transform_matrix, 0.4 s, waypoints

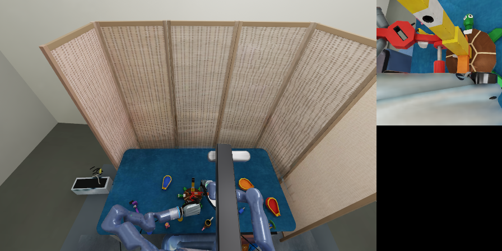R 414 3 137, -49 47 -73, 86 11 -50, 15, tips -32 88 127, -30 126 130, -28 83 92, -42 84 79, -72 97 93. L 329 62 189, 72 -2 -70, -3 -100 -1, 13, tips 15 86 121, 13 123 123, 15 85 84, 29 85 71, 58 99 87. Camera -56 73 1302, 70 4 -72, 5 -100 0
right matrix: 0.157 0.857 -0.490 0.414 0.875 0.110 0.472 0.003 0.459 -0.503 -0.733 0.137; gripper: 0.015; thumb: -0.032 0.088 0.127; index: -0.030 0.126 0.130; middle: -0.028 0.083 0.092; ring: -0.042 0.084 0.079; little: -0.072 0.097 0.093
left matrix: 0.698 -0.032 0.716 0.329 -0.027 -0.999 -0.019 0.062 0.716 -0.006 -0.698 0.189; gripper: 0.013; thumb: 0.015 0.086 0.121; index: 0.013 0.123 0.123; middle: 0.015 0.085 0.084; ring: 0.029 0.085 0.071; little: 0.058 0.099 0.087

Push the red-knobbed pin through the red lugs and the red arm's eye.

right matrix: 0.156 0.857 -0.491 0.413 0.875 0.111 0.471 0.008 0.458 -0.504 -0.733 0.138; gripper: 0.000; thumb: -0.032 0.088 0.128; index: -0.030 0.126 0.129
left matrix: 0.696 -0.034 0.717 0.329 -0.028 -0.999 -0.020 0.062 0.717 -0.006 -0.697 0.189; gripper: 0.000; index: 0.013 0.122 0.123
